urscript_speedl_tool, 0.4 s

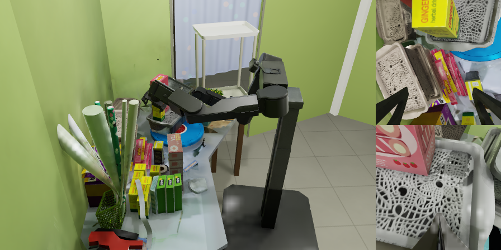R -45 1125 1846, -67 72 17, 25 0 97, 1. L -192 982 1609, -23 90 36, 87 35 -34, 89. Camera 1295, 0 56 83, 100 0 0

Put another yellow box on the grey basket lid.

speedl(in_tool([0.000, 0.000, 0.000, 0.00, 0.00, 0.00]), a=5) # right
rq_move(253) # right
speedl(in_tool([-0.113, 0.042, -0.006, 0.00, -0.04, -0.13]), a=5) # left
rq_move(29) # left
